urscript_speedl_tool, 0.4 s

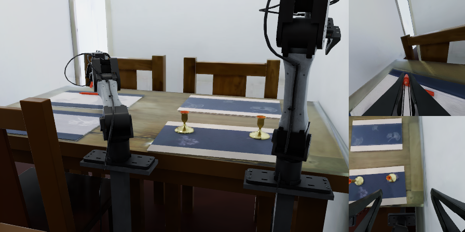R 405 99 998, 13 87 48, 96 1 -27, 98. L -382 270 1598, -31 5 95, 92 25 29, 11. Camera 409, 0 30 95, 100 -1 0

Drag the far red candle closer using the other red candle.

speedl(in_tool([0.000, 0.000, 0.000, 0.00, 0.00, 0.00]), a=5) # right
rq_move(0) # right
speedl(in_tool([-0.044, -0.021, -0.018, 0.01, -0.11, 0.00]), a=5) # left
rq_move(255) # left
